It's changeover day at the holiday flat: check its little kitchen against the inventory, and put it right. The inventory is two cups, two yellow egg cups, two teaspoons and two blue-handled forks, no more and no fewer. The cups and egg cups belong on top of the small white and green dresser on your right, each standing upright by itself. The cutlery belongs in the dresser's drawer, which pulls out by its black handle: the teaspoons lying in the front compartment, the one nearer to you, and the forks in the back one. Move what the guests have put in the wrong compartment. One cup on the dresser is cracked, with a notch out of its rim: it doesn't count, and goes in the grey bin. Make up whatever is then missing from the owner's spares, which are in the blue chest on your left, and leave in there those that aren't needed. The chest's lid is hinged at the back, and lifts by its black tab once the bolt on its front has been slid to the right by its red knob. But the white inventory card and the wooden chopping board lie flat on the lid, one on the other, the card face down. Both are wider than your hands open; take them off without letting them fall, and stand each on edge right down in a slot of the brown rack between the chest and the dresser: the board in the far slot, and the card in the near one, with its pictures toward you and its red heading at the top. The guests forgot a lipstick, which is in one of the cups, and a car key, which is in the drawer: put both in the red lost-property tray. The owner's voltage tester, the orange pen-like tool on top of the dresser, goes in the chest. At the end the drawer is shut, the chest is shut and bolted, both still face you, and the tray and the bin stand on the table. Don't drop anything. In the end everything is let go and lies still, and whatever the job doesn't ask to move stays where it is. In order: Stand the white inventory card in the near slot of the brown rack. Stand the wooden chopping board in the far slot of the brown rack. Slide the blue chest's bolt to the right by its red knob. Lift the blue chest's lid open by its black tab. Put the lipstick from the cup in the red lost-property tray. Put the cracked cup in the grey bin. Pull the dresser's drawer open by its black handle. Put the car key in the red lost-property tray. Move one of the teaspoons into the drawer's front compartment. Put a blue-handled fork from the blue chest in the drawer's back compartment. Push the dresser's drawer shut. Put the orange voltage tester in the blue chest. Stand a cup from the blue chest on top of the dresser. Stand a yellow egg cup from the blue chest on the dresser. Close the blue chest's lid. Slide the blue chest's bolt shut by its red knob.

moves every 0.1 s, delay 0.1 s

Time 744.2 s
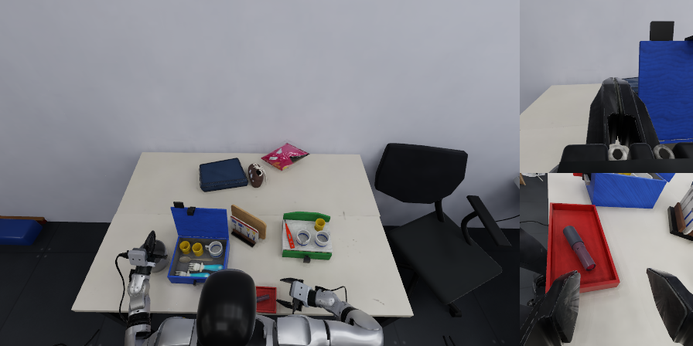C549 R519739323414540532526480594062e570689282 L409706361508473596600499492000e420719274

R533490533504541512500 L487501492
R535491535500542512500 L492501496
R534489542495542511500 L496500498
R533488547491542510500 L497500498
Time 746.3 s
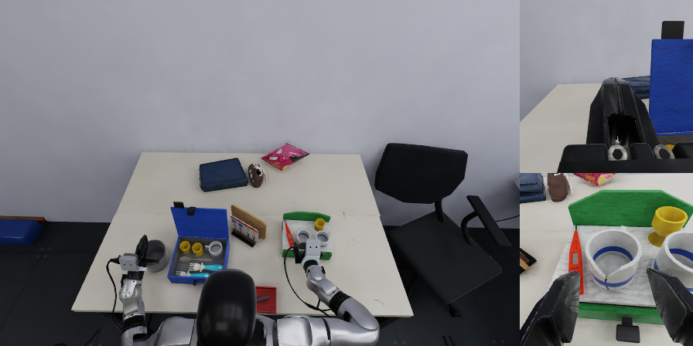C549 R544728363495538592600502505062e569691286 L403707357507472596600499493000e419718273

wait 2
R500502502
R500503505501501500500
R500506512
R499510515
R500511515
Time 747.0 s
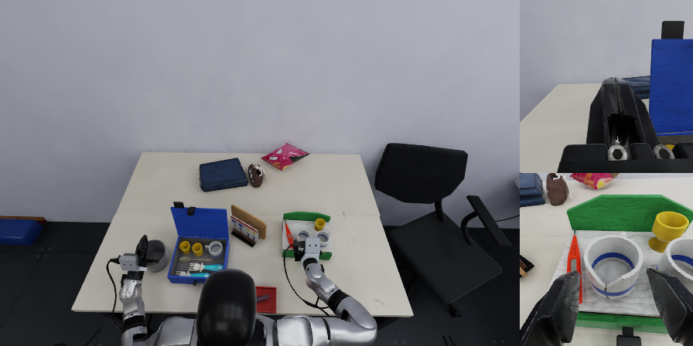C549 R544728365496536593600502504062e569693287 L403707357507472596600499493000e419718273

R500510512
R500507508
R500505505
R499503502
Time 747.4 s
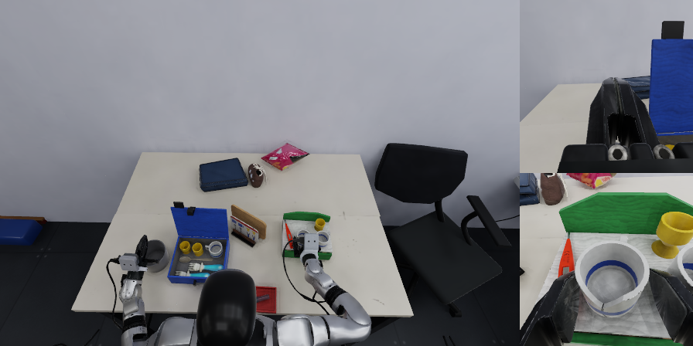C549 R545730370497537593600501503062e567697290 L403707357507472596600499493000e419718273

R498502501
R498501500501500500478
R498501500501500500478
R498500501500500501488
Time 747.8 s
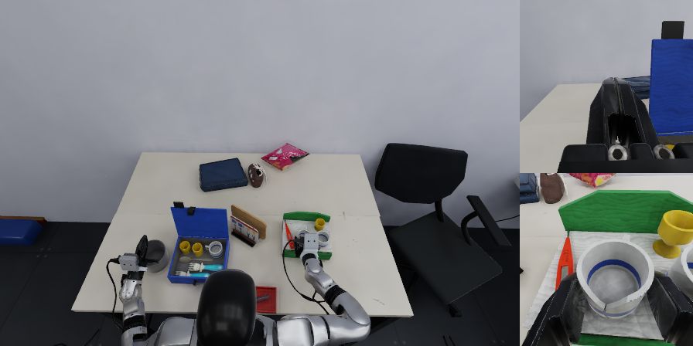C549 R545731370496537593600501504052e567697291 L403707357507472596600499493000e419718273

R498501500500500501489
R499501500500500501489
hold
hold
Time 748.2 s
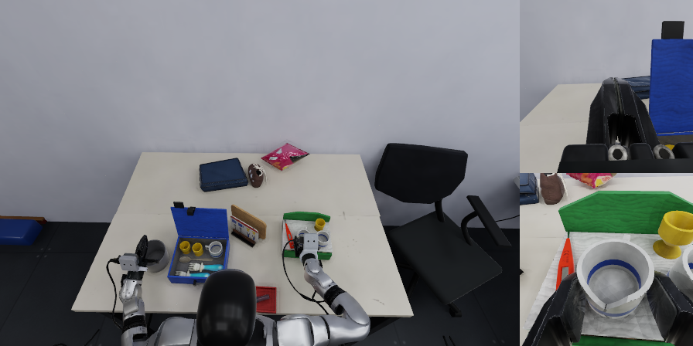C549 R545731371497536593600501503052e566698291 L403707357507472596600499493000e419718273

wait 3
R500497500
R500494500
R498484500
R497474500501499500490
R486467500502492500490
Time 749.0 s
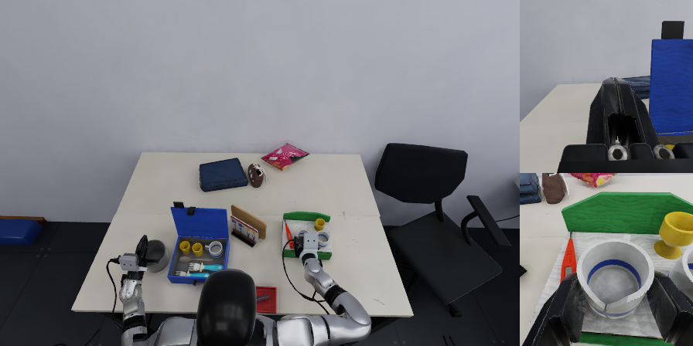C549 R544730370496537593600501504052e567696291 L403707357507472596600499493000e419718273

R475465499504485500490
R457475493505475500490
R445486488505468500490
R439503479505463499490
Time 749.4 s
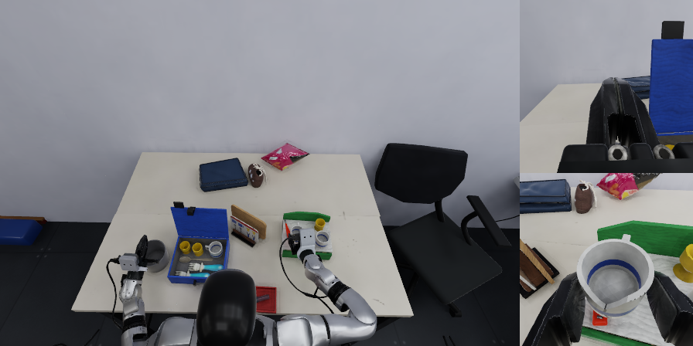C549 R534720369477535591597502524052e568691291 L403707357507472596600499493000e419718273

R439517471503461497490
R446528463501459497490
R454533460500459495490
R465535462500462496490
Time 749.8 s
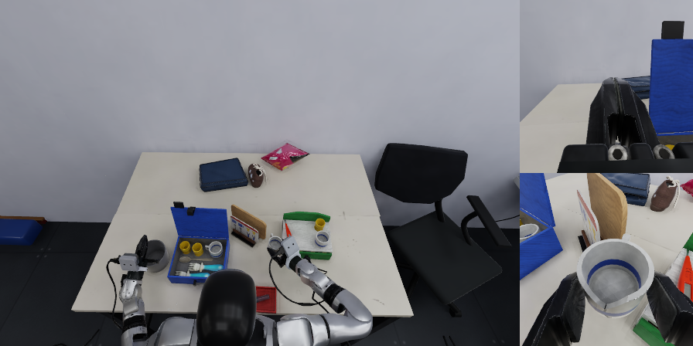C549 R513727358437534570575501567052e567695292 L403707357507472596600499493000e419718273

R473536465499465496490
R485534475499474497490
R492532483499482498490
R497525491500491499490
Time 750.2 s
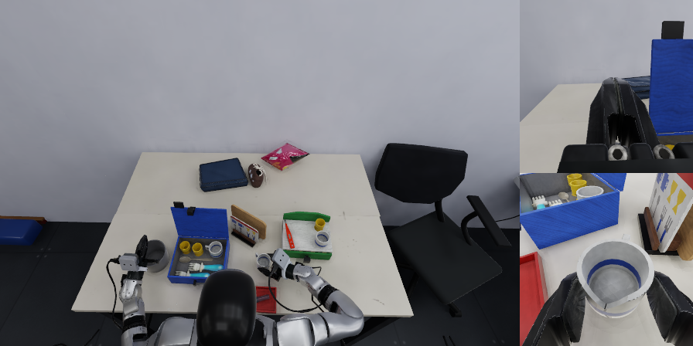C549 R504738348417536543546501589052e564701294 L403707357507472596600499493000e419718273

R499519497501496499490
R500510500
R500506500
hold
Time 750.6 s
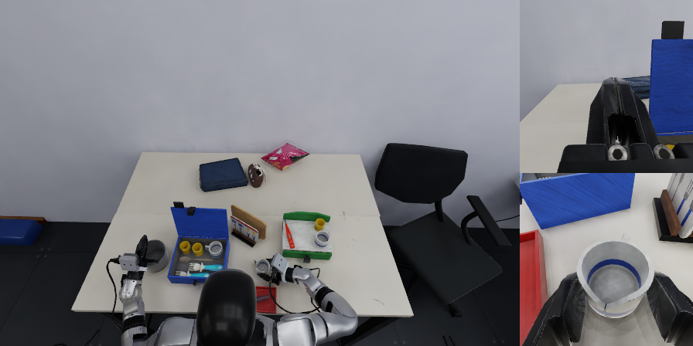C549 R504746346415538536539500592052e561706295 L403707357507472596600499493000e419718273

hold
R499499499
R499498499
R499498499500499501514
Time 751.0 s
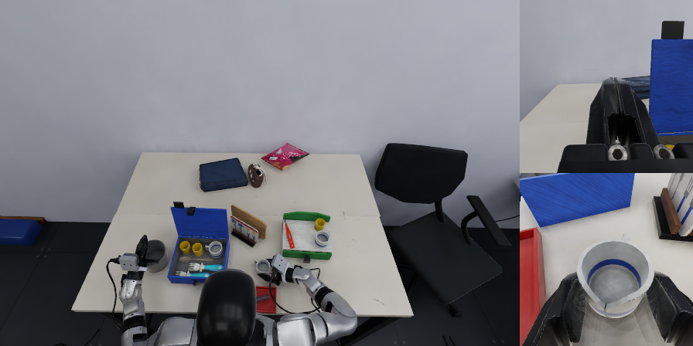C549 R504746346415538536539500592052e561706295 L403707357507472596600499493000e419718273

R499499499500500501512
R500499500500500500508
hold
hold
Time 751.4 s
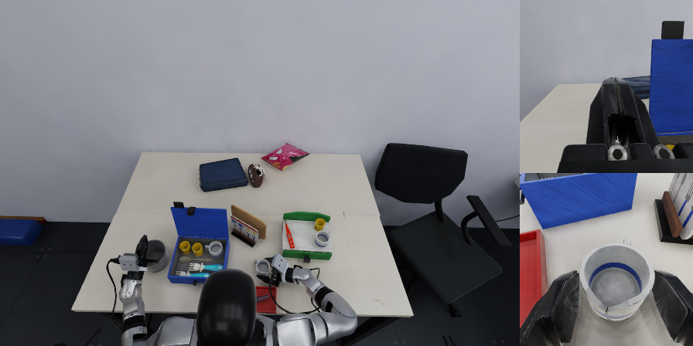C549 R503746345414537535538500593062e561706295 L403707357507472596600499493000e419718273

hold
hold
hold
hold
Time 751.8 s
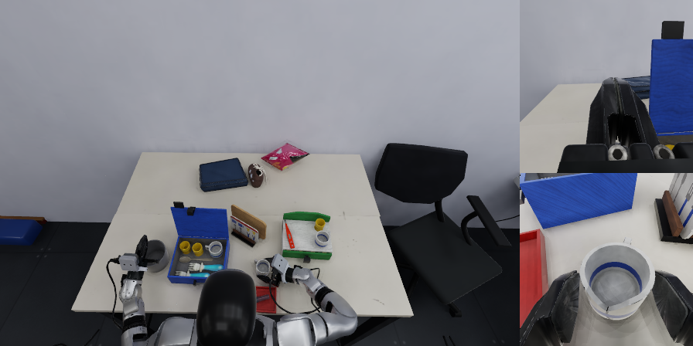C549 R503746345414537535538500592062e561706295 L403707357507472596600499493000e419718273

hold
R502499499 L506501499498503502540
R505498498 L512501499497505504540
R513494495 L528503498494513509540
R519491492 L542505498492520512540
R529485488 L560511497487529517532
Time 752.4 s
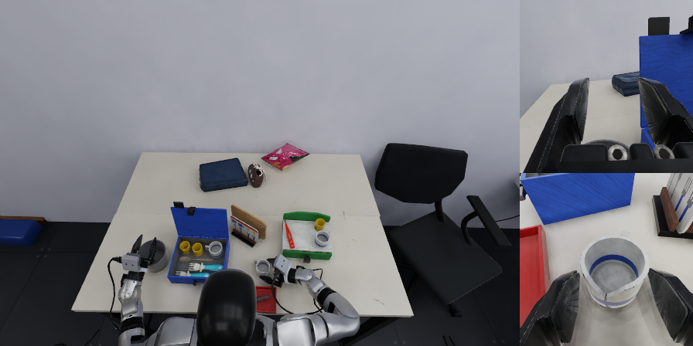C549 R507745344415539535539500592062e563703293 L408707357517476596599505484051e417715272

R534481485 L571514495484534519517
R530480486501504502500 L578519493481537521505
R522480488502508502500 L579522492480538521500
R510485494502517503480 L578526491479538521500
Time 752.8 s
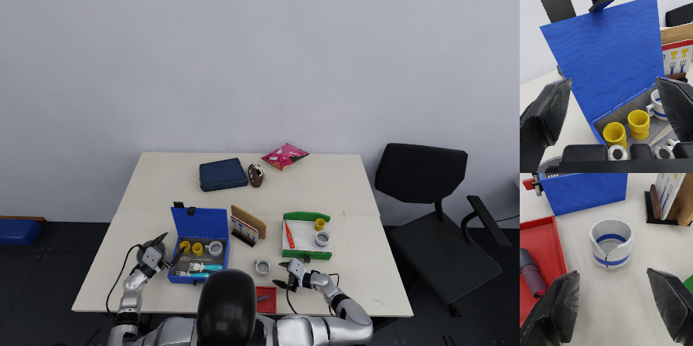C549 R519740338416539537541501591062e568696287 L433711355558503581579522443076e412708274

R504489500502525503480 L576529490479538521500
R505495506501534504489 L575534488478537521500
R511499509501541504500 L573538487477537522500
R530503510501545504500 L571543486479537523500
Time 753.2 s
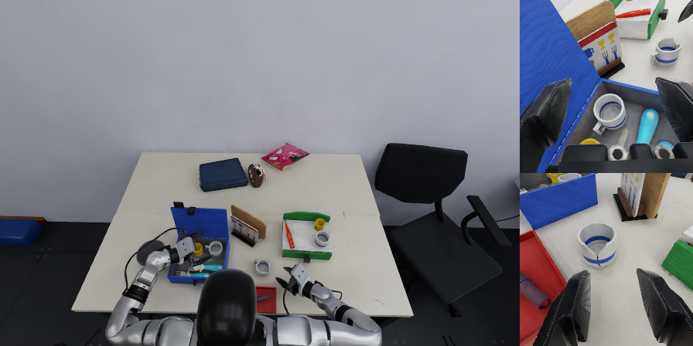C549 R522738338432537563569502573043e569691281 L462716353584535542536523409076e411703291

R546504509501546503500 L569547486481536524500
R555505511501544501500 L563549488485534525500
R554505512500541500500 L557548490489532525500
R542506511499533499500 L544542492494525520500
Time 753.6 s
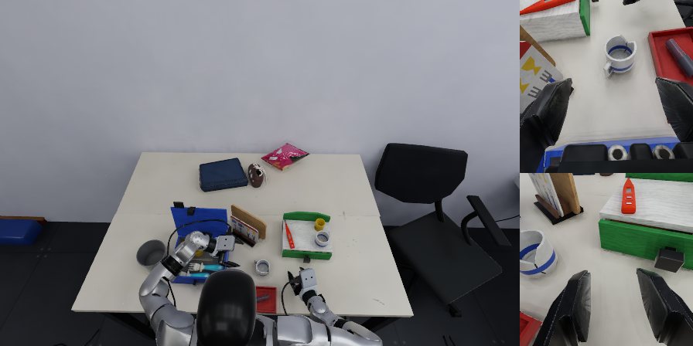C549 R537740342475536590597503526043e569693276 L489728349580559494486508401076e426704313

R531507508498526498500e495516493 L534535495497520516500
R517507506498516498500e495514495 L520523498499512510500
R510505505499509498500 L513513501501507506500
R505503502499503498500 L504505502501502503500
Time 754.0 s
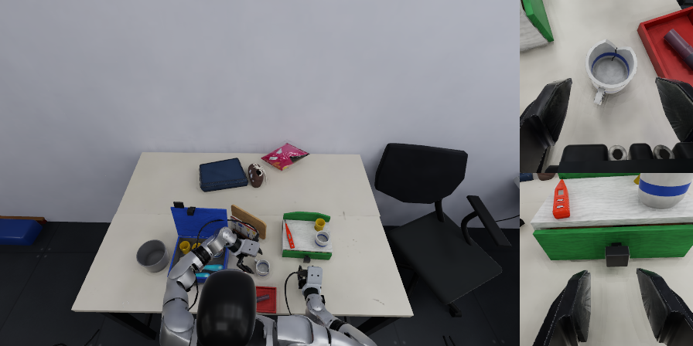C549 R547741346503537593600503496043e567698274 L501740346566570474464499407076e443704322

R503503499 L505499501
R502503498 L504497501
R501502498 L504496501
R501502498 L504496501
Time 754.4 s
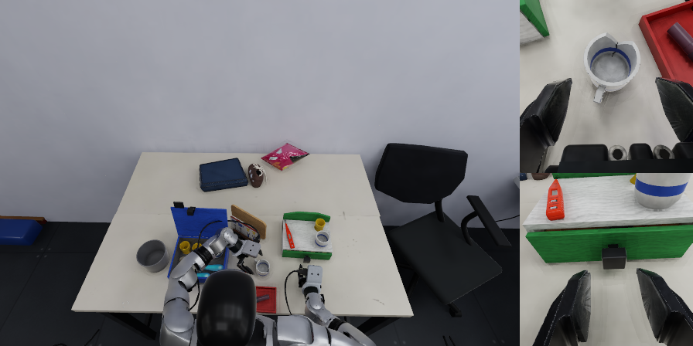C549 R548742346504537593600503494043e567698275 L501741346565571473463499407076e444704322

R501501498 L504496501
R501501498 L503497501
L502498501
hold
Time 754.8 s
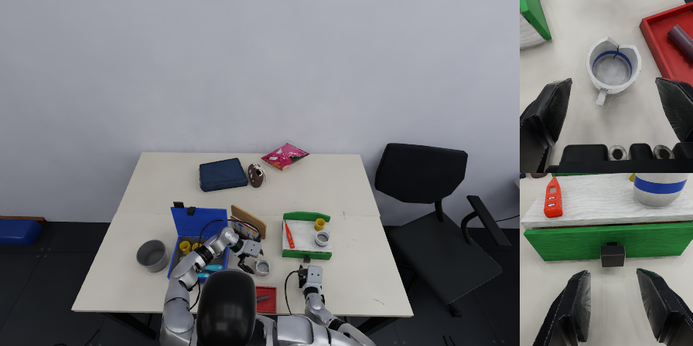C549 R548742346505538592600502494043e567698275 L502741347564572473462500407076e444704323

hold
hold
hold
R500501503 L502503499
R500502505501500499500 L503506498
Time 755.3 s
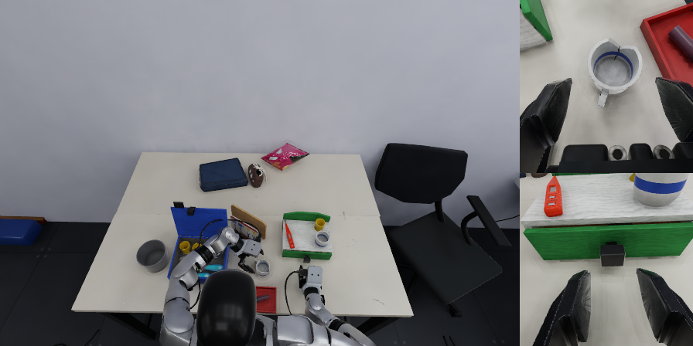C549 R548742346505538592600502494043e567699275 L503740347564572473462500407076e445704323

R500506511 L508512496500501499500
R500509515501500499500 L511517494
R501510516 L512518494
R501510514 L510516495
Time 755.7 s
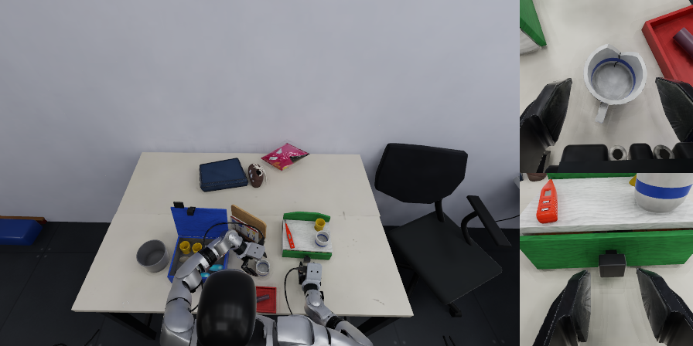C549 R548743350506535593600501494043e566701276 L506744345565571472461500408076e447706322

R501508509 L506511497
R500506506 L503507498
R499504503 L500504499
R498502502 L500503498
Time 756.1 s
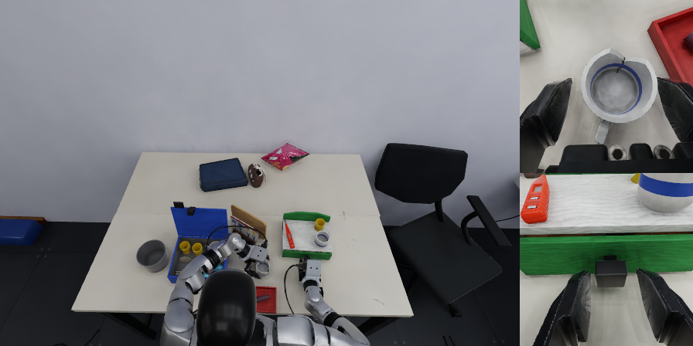C549 R549745354506536593600499494043e565704278 L508747344565571473461500408076e450707322

R498502501500500501474 L500502498499501500463
R498501501500500501474 L500502498499501500463
R499500501500500501486 L500502499499501500477
R500500501500500501492 L500501499500500500489
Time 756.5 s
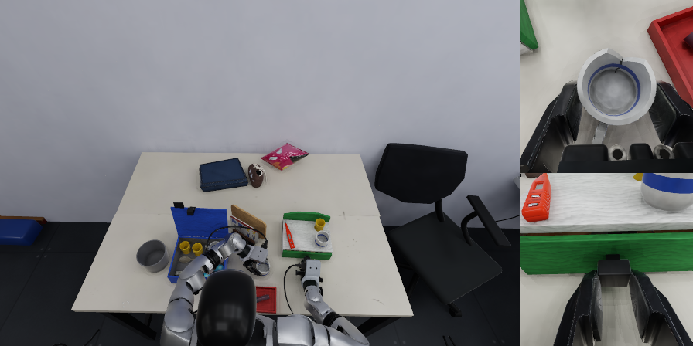C549 R549746354505536593600500494026e565704279 L508748344564571472461500408052e450707322

R500500501500500501492 L499501500500500500489
R500500501500500501492 L500501499500500500489
R500500497
R500500493
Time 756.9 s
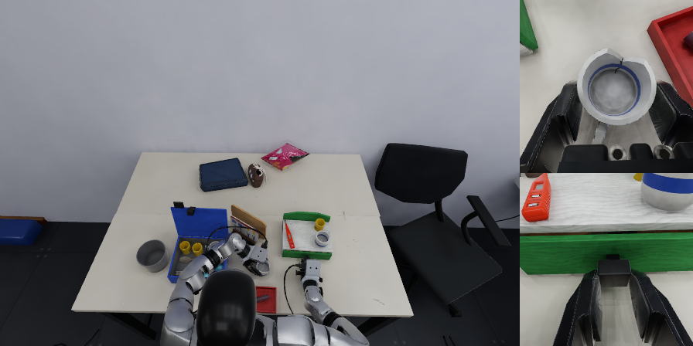C549 R549746354505536593600500494026e565704278 L508748344565571472461500408052e450707322

R499500481
R498500471
R497500459
R496500452
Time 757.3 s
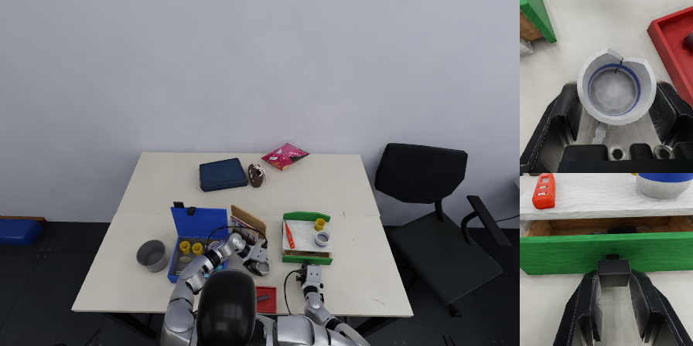C549 R548746347505536593600501494026e565702274 L508748344565571472461500408052e450707322

R495499448
R495499448500500500490
R496499454
R496499460
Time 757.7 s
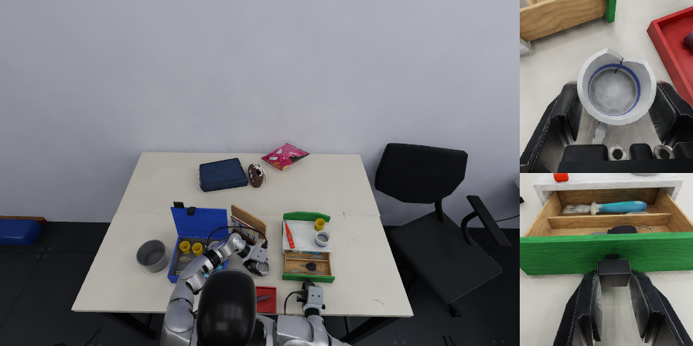C549 R547746329505536593600501494026e565698265 L508748344565571472460500408052e450707322

R497499472499500501490
R497499481
R498499489
R498499493
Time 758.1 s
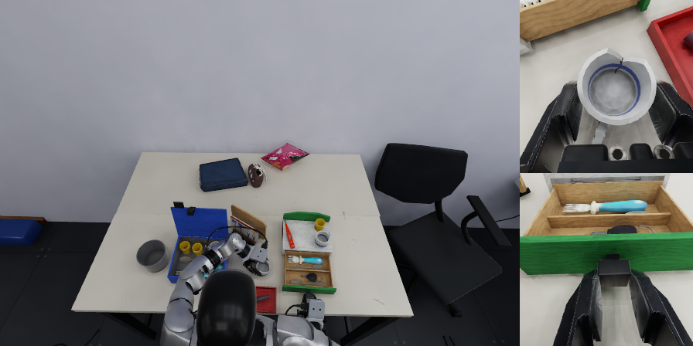C549 R547746321505537593600500494026e564696260 L508748344565571472460500408052e450707322

R498499495
R498499496
R498499496500499501515
R498500496500500501515e498499494
